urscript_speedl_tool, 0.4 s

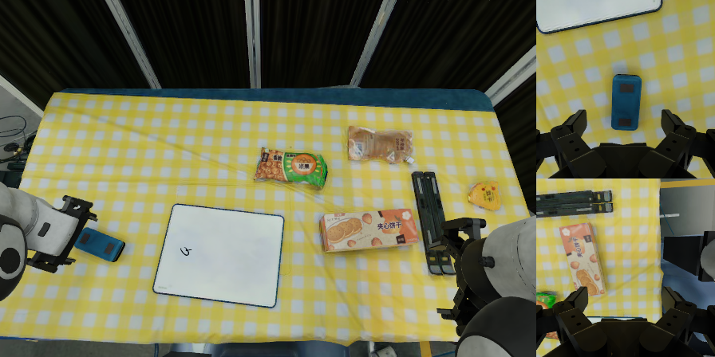R 261 459 18, 0 100 -3, -9 -2 -100, 85. L -401 634 106, -1 100 0, -30 0 -95, 85. Camera 761, 0 93 36, 100 0 0

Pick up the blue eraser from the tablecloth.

speedl(in_tool([0.000, 0.000, 0.000, 0.00, 0.00, 0.00]), a=5) # right
rq_move(0) # right
speedl(in_tool([-0.032, 0.003, 0.063, 0.01, 0.01, 0.07]), a=5) # left
rq_move(0) # left
